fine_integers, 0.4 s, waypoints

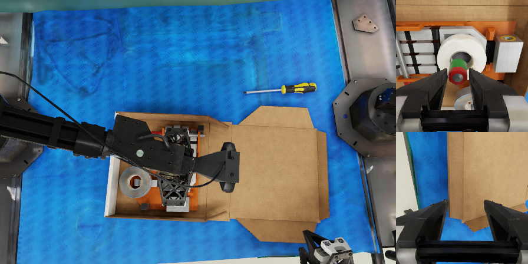R -286 -236 70, 61 22 -76, 79 -6 61, 45. L -111 35 84, 0 2 -100, -100 9 0, 23. Camera -170 -7 771, 20 -1 -98, -6 -100 0
-28565,-23616,6988,18983,19235,8976,4472,-11055,3489,8366,-21076,23142,218,2269

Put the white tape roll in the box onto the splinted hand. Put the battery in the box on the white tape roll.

-29124,-24836,6668,18724,19206,9813,4542,-11479,3751,7706,-20815,23316,206,0
